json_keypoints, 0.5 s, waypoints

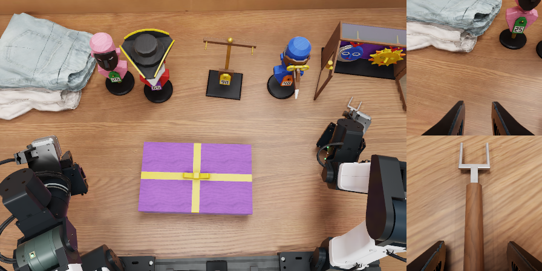R 343 -357 14, 64 -40 -65, -53 -85 0, 47. L 234 321 205, 81 15 -57, 19 -98 1, 22. Camera 34 33 899, 33 -1 -94, -2 -100 0
{"right": {"points": [266.0, -308.6, 92.2, 360.7, -328.5, 13.7, 324.9, -385.3, 13.7]}, "left": {"points": [137.2, 302.5, 273.4, 238.0, 300.2, 205.1, 230.1, 341.3, 204.8]}}

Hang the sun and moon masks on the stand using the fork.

{"right": {"points": [267.7, -308.7, 93.6, 362.4, -329.9, 16.2, 328.6, -384.0, 16.0]}, "left": {"points": [137.3, 302.2, 273.4, 238.1, 300.0, 205.0, 230.2, 341.0, 204.7]}}
